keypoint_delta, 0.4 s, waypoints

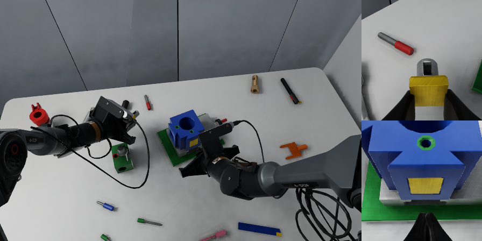R 54 642 317, -28 71 64, 91 0 41, 0. L -156 633 420, 52 57 63, 79 -5 -61, 25. Camera 710, 0 83 55, 100 0 0

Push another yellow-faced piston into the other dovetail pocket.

R500500500 L538511481526487468576484447
